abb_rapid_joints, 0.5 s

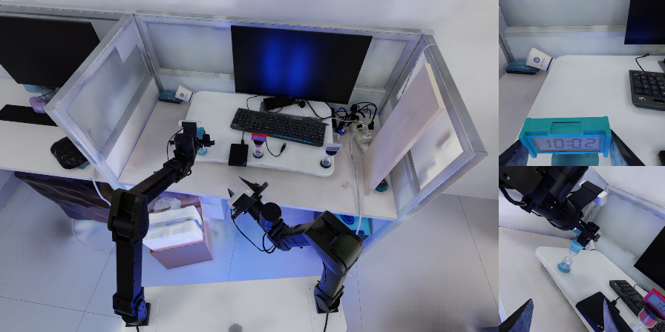R joints 39 98 32 71 4 -31, 361 -27 199, 81 58 5, 48 -72 50, 55. L joints -20 125 94 18 -15 -3, 622 129 198, 96 -8 -26, -8 -100 0, 62. Camera -103 -49 989, 57 -3 -82, -6 -100 0
T_ROB_R: MoveAbsJ [38.8,97.9,31.8,71.4,4.4,-31.4], vmax, fine, tool0;
T_ROB_R: g_MoveTo 55.2;
T_ROB_L: MoveAbsJ [-19.8,125.0,94.5,17.9,-14.6,-2.9], vmax, fine, tool0;
T_ROB_L: g_MoveTo 62.1;

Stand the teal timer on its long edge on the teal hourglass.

T_ROB_R: MoveAbsJ [38.8,98.0,31.8,71.4,4.3,-31.4], vmax, fine, tool0;
T_ROB_R: g_MoveTo 55.3;
T_ROB_L: MoveAbsJ [-20.3,125.8,93.9,18.9,-16.0,-2.4], vmax, fine, tool0;
T_ROB_L: g_MoveTo 47.9;
